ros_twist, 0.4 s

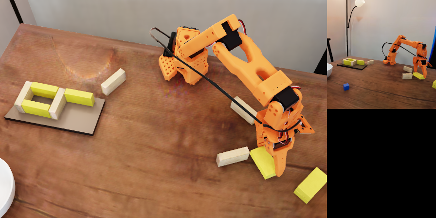R 173 193 41, 3 0 -100, -83 -56 -3, 56. Camera 529 74 700, -52 -11 -84, -21 98 0

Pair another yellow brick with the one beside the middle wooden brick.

twist: {linear: {x: 0.088, y: -0.117, z: 0.016}, angular: {x: 0.47, y: -0.40, z: -1.11}}
gripper: {position: 0.015}
